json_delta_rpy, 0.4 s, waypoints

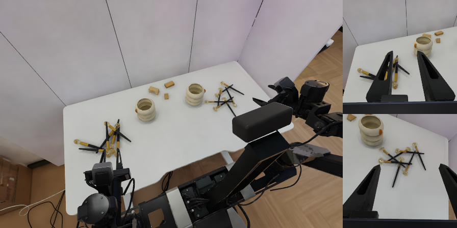R 236 -327 275, 91 9 -41, 21 -94 26, 85. L 196 295 303, 98 -19 -8, -20 -98 -9, 36. Camera -44 193 802, 51 -21 -83, -37 -93 0

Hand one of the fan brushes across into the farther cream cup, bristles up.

{"right": {"position": {"x": 140.5, "y": -36.0, "z": -69.0}, "rotation": {"roll": -2.7, "pitch": 20.2, "yaw": 7.5}}, "left": {"position": {"x": 102.2, "y": -47.9, "z": -42.1}, "rotation": {"roll": -0.5, "pitch": 9.7, "yaw": -10.5}}}
